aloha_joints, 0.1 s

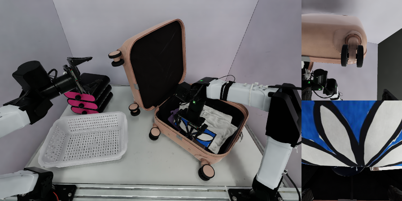R joints 41 107 87 -70 -5 82, 255 -162 118, -6 8 -100, -66 -75 -2, 91. L joints -13 60 46 20 34 -105, 316 232 390, 67 -73 10, 7 20 98, 88. Camera -174 15 670, 75 0 -66, 1 -100 2
[-0.231, 1.041, 0.800, 0.348, 0.593, -1.829, 0.96, 0.717, 1.862, 1.525, -1.224, -0.086, 1.436, 1.00]

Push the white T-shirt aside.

[-0.233, 1.035, 0.796, 0.345, 0.597, -1.831, 0.96, 0.721, 1.865, 1.467, -1.176, -0.085, 1.441, 1.00]
